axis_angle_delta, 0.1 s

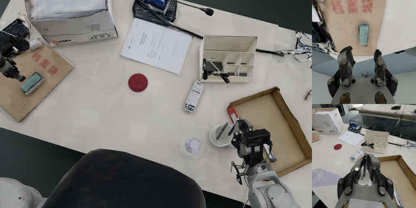R 384 -254 245, 85 46 -27, 47 -88 -1, 10. L 347 601 148, 0 0 -100, -39 -92 0, 60. Camera 191 -23 1012, 22 7 -97, 29 -96 0

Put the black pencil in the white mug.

right position: 0.0 -0.1 -0.8; rotation: -0.25 -0.96 -0.09 0.3; gripper: 0.0
left position: 0.0 0.0 0.0; rotation: -0.23 -0.93 -0.28 0.1; gripper: 6.0
